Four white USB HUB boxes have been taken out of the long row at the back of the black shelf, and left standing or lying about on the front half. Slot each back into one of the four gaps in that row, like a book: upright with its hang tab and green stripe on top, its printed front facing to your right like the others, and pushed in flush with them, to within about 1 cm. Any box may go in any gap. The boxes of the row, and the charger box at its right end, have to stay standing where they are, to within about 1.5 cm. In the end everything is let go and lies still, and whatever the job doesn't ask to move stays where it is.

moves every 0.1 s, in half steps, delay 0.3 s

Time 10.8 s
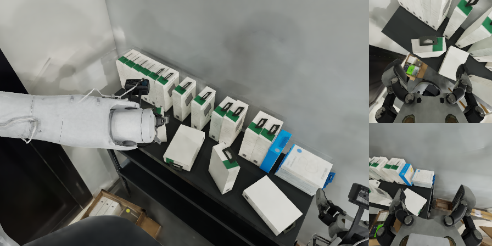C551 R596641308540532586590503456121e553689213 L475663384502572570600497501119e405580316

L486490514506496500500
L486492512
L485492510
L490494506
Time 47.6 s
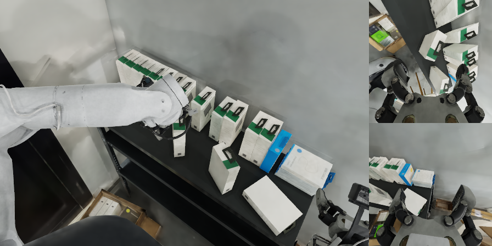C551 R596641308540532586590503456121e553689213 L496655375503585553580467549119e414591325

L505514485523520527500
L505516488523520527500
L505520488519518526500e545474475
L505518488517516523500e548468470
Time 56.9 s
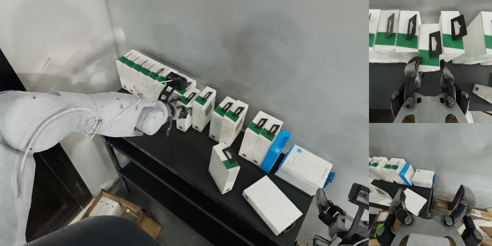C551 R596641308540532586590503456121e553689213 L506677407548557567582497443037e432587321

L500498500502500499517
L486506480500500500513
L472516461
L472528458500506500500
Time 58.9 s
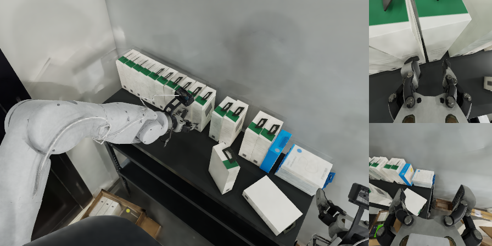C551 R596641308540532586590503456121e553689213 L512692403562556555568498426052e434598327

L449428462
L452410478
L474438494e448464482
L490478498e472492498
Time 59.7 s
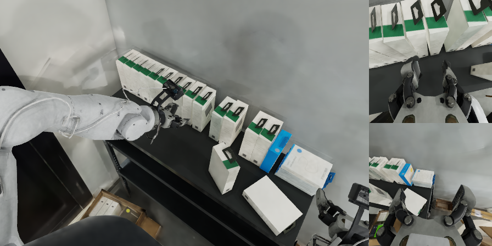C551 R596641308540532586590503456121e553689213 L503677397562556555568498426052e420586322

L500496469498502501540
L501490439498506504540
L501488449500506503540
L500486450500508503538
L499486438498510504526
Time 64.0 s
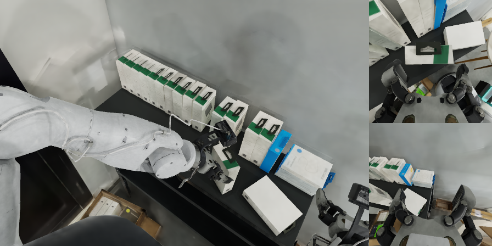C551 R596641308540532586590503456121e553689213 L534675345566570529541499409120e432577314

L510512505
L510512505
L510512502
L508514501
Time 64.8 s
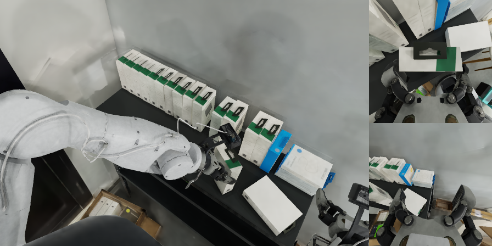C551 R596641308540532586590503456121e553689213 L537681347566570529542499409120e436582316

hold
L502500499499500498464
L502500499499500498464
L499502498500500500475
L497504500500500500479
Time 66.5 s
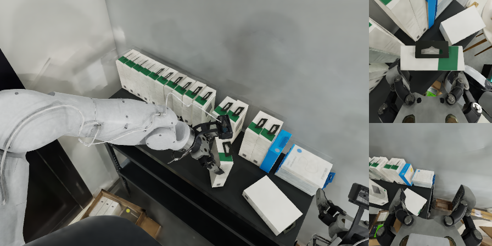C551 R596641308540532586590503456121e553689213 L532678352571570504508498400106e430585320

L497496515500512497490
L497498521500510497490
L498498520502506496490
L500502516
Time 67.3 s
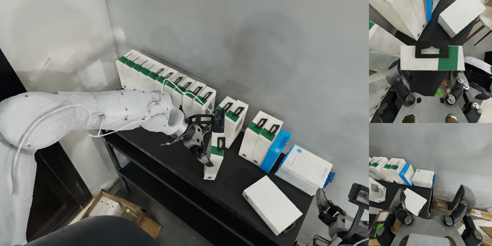C551 R596641308540532586590503456121e553689213 L528680358571570492490498401106e429592325

L500502506
L500502506
L498502504
L498502504
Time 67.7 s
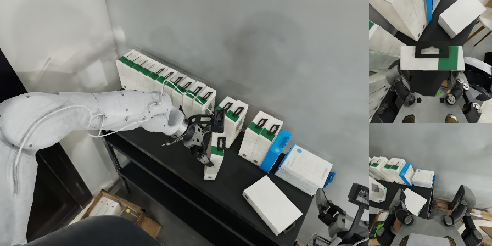C551 R596641308540532586590503456121e553689213 L528681359572569491490498401106e429593325

L498502504
L498502504
L498502504
L497500505501500502515
L497500505501500502515
L475478508500500500512
L457454508
L454440505502490499500
L464442494503482497500
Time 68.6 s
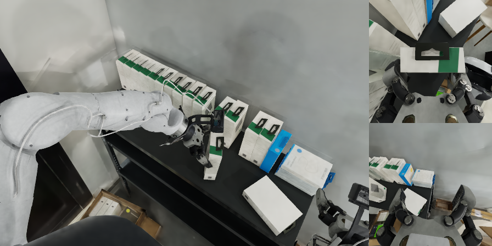C551 R596641308540532586590503456121e553689213 L527681359571570491490498401118e428592325

L483458483503474497500
L496472480502466496500e455472481
L502482475502466496500e463480484
L506482474503466495500
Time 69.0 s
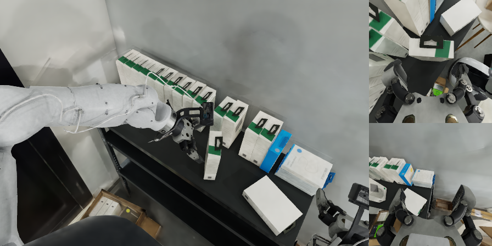C551 R596641308540532586590503456121e553689213 L520673359572569496496499400119e420586322

L508484475503466495500
L508484475503466495500
L509486477503466495500
L511486475505466496500
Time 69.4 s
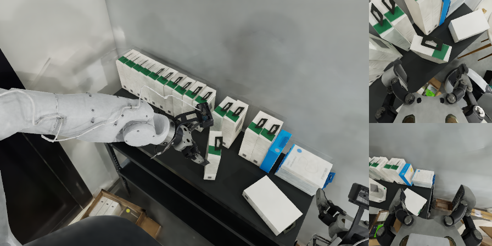C551 R596641308540532586590503456121e553689213 L520669357572568517523501403119e413582319

L512488477503466497500
L512488477502466496500e518506506
L512488477503466495500e519514513
L512492474503466495500
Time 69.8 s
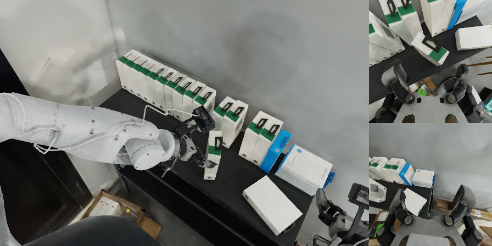C551 R596641308540532586590503456121e553689213 L521668354565565540551502414119e415578316

L513492476503466495500
L515494477502466496500
L515494477502466496500e558506498
L515492477503466495500e565500490
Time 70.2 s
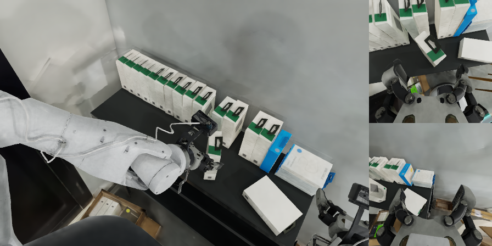C551 R596641308540532586590503456121e553689213 L522666352553562558573502431119e421580317

L514488480505466496500
L514490480503466495500
L516488481503468495500e578474447
L514490483505472496500e575462428
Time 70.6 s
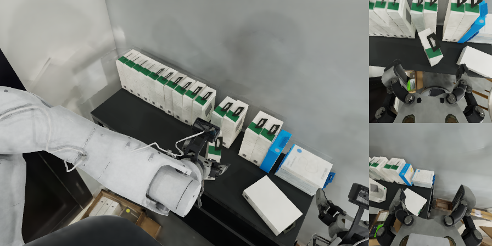C551 R596641308540532586590503456121e553689213 L523665349537560571588501453119e432581317

L513482494507478496500
L509484495506482498500
L508488494503480497500e546476434
L509488489505480496500e550476423
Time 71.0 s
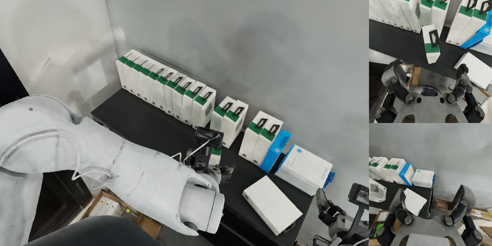C551 R596641308540532586590503456121e553689213 L524665345523559577596499472119e445578309

L509482495507484496500
L508486501504492499500
L505492503
L503496503
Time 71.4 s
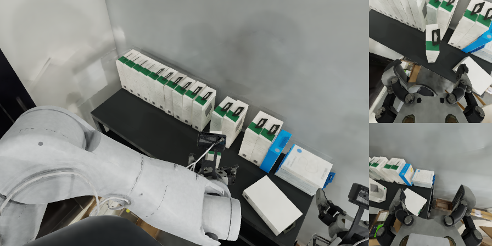C551 R596641308540532586590503456121e553689213 L525664343511557581599499488119e455575297

hold
Le502496490
L508520519500502497461
L513536534502504499461
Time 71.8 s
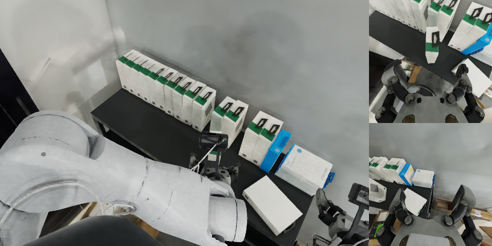C551 R596641308540532586590503456121e553689213 L526663343509556582599499490119e457575295

L505540527498502501472
L504534523497500500491
L505528525e516512497
L501528523e518510493
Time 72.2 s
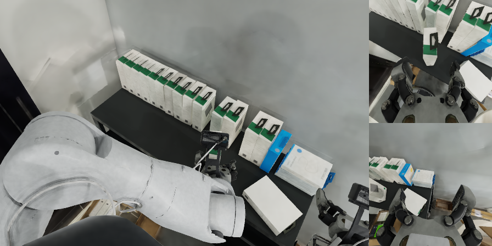C551 R596641308540532586590503456121e553689213 L528667347511556582599499488086e458577296

L501518520
L502512512
L502512509
L502512509
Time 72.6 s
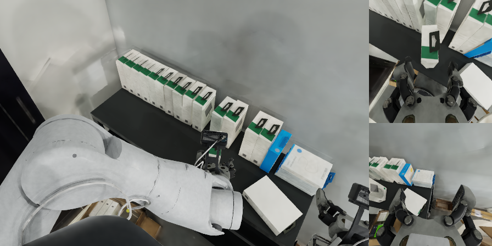C551 R596641308540532586590503456121e553689213 L528672351511556582599498488082e461580297

L501514510e509504495
L502514509e509504492
L502510512
L503508510
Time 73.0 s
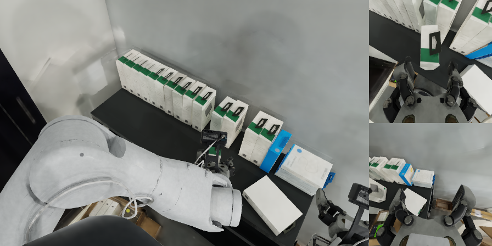C551 R596641308540532586590503456121e553689213 L529675353511556582599498488082e462581298

L501506504
hold
hold
hold
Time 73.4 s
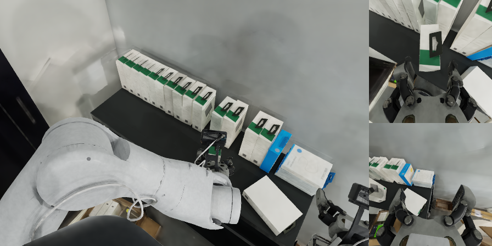C551 R596641308540532586590503456121e553689213 L529676355511556582599498488082e463582298

L501502502500502500460
L501500502500502500460
L499502498500500500460
L499500498500500500474
L500500500500500500485
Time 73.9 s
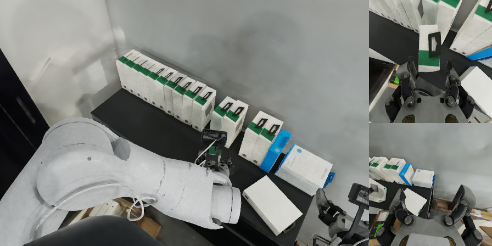C551 R596641308540532586590503456121e553689213 L529677355512556582599498487060e463582298

L500500500500500500489
L500500500500500500489
L500500500500500500490
hold
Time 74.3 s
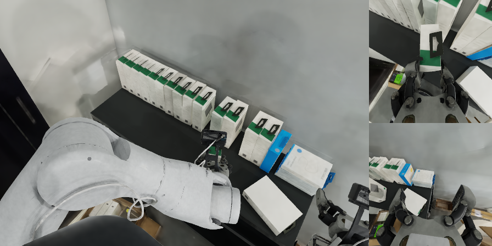C551 R596641308540532586590503456121e553689213 L529677355512556582599498487036e463582298

L489488515500504500490
L478478529500508500490
L463480550502514499490
L459490556502522499490
L463500542500514500490e460482515
L467500536500512500490e468486512
L476496536501516502490
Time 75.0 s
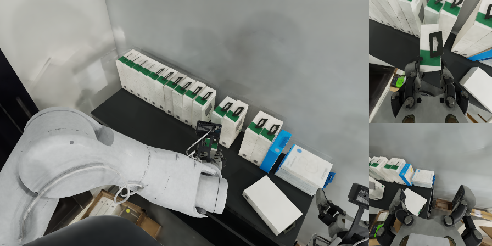C551 R596641308540532586590503456121e553689213 L525674361520556581597498478036e456579302

L470498539500512500490
L478498527502510499490
L481498521502508499490
L486500520500506500490
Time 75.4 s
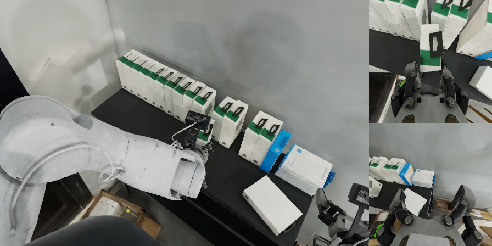C551 R596641308540532586590503456121e553689213 L519675368528557578594498467036e449577305

L487498519
L492496515502504499490
L493494514
L489498515500504500490
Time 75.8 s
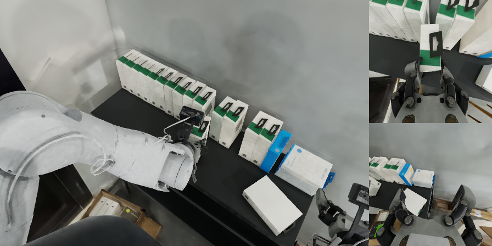C551 R596641308540532586590503456121e553689213 L516676372532557576592499462036e444576307

L492498515500506500490
L493496511
L497496505
L501496502
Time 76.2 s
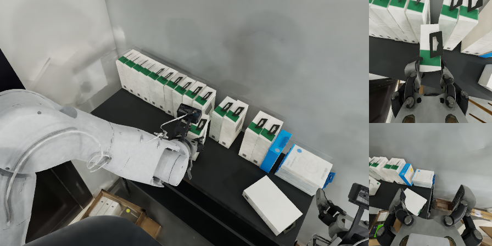C551 R596641308540532586590503456121e553689213 L514676374535557575591498459036e443576308

L503496503
L503496503
L501496502
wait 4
L502494512491502502490
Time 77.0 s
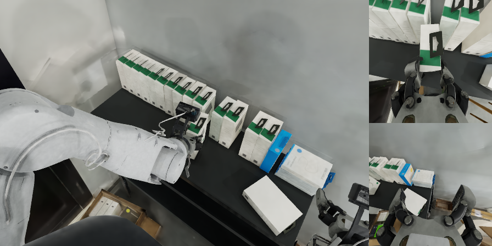C551 R596641308540532586590503456121e553689213 L514675375536556574591498458036e442576308

L504490520484506506490
L510484531487504503490
L515488530491500502490
L517496514
L517502501
L513504500498504501490
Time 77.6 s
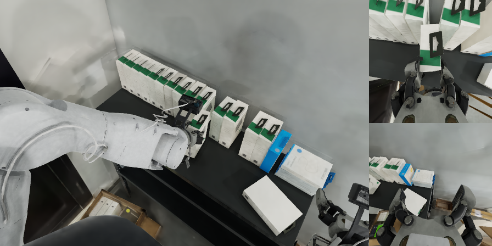C551 R596641308540532586590503456121e553689213 L515674378536564568589497455036e440575308

L508504506498506501490
L501502517500508500490
L498504523500510500490
L499504527500510500490
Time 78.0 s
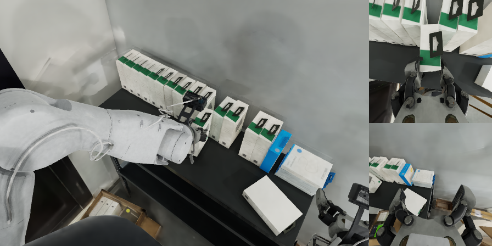C551 R596641308540532586590503456121e553689213 L518674380537565567589497454036e442576309

L502504527502510499490
L506506529505510496490e491520523
L510510531507508496490e494524526
L515512527506504495490
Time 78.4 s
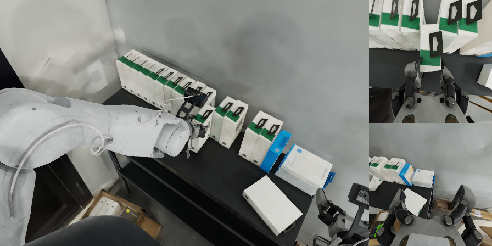C551 R596641308540532586590503456121e553689213 L518674384542564564585497447036e441578311

L517510520505504496490
L513508515503502497490
L510506512503502497490
L509504508
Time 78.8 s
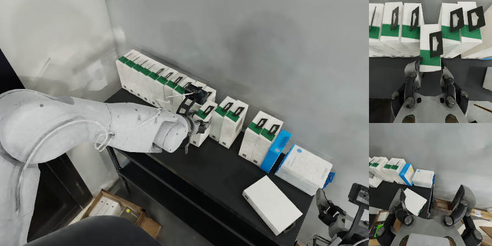C551 R596641308540532586590503456121e553689213 L520675389547560565582497443036e440581314

L508504509503500497490
L509506511
L511508509502500499490
L510506505
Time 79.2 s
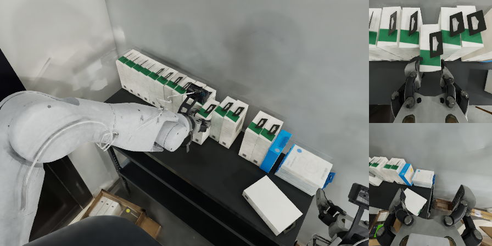C551 R596641308540532586590503456121e553689213 L522676392549558565581497442036e441584316

L506504500
L504502499
L504502499
L503502497
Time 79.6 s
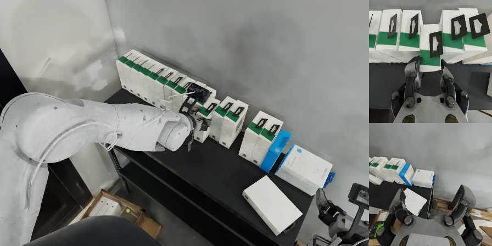C551 R596641308540532586590503456121e553689213 L523677394549557566582497442036e442586317

L503502497
L503502497
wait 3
L499500498502500499516
L499500498502500499517
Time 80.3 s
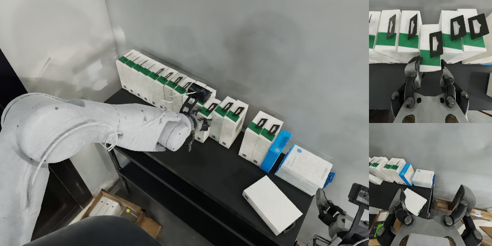C551 R596641308540532586590503456121e553689213 L524677394549556566581497442036e443586317

L485506479500500500512
L470512462
L472526458500504500500
L479536466500508500500
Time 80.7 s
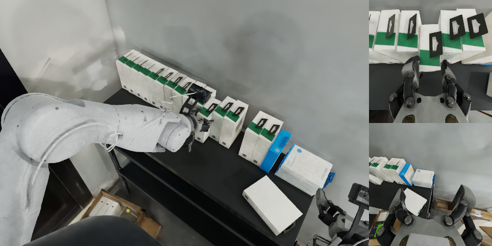C551 R596641308540532586590503456121e553689213 L524677394550556566581497442048e443586317

L493550464500516503500
L505560459500520503500
L505542472498512501500e497522518
L508536488498514501500e496526520
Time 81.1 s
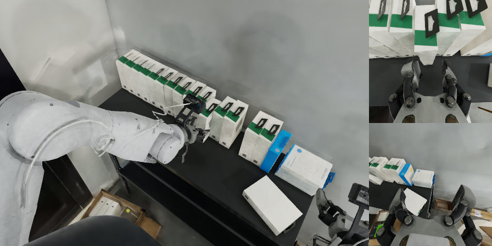C551 R596641308540532586590503456121e553689213 L520682385553555564578497438050e440585317

L520534499500520500500
L521528516500512500500
L519514531
L523500536
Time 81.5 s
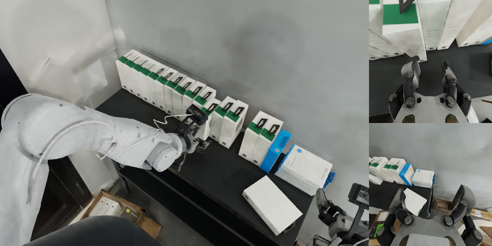C551 R596641308540532586590503456121e553689213 L522689380559556558571498430050e440588320

L523500533
L519500528
L516500525
L510500512
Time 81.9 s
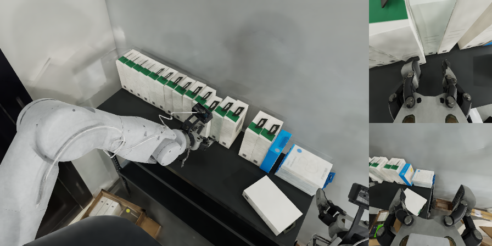C551 R596641308540532586590503456121e553689213 L527692385562556555567498426050e444594322

L504500505
L479480476e470474499
L458460454
L452428462
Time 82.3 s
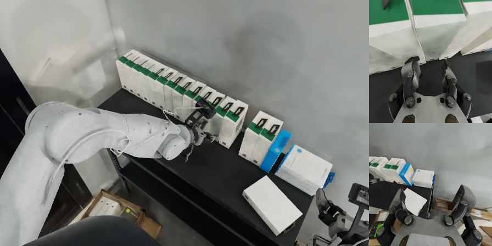C551 R596641308540532586590503456121e553689213 L530692389562556555567498426050e444596322

L455408478
L471436496
L489474499e475488498
L493502498e487504506
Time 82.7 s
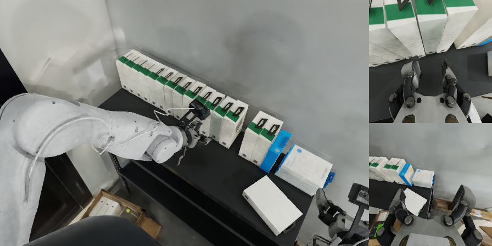C551 R596641308540532586590503456121e553689213 L523683382562557554567498426050e437588320

hold
hold
hold
hold
